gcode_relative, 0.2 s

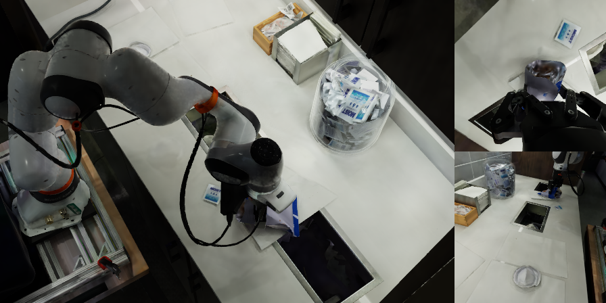R 442 -353 52, 1 1 -100, 52 86 1, 76. Camera 68 -825 1484, 24 41 -88, 86 -50 0

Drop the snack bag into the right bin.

G91 G1 X5.5 Y-9.1 Z23.5 A1.0 B0.2 C-7.5 S35.7
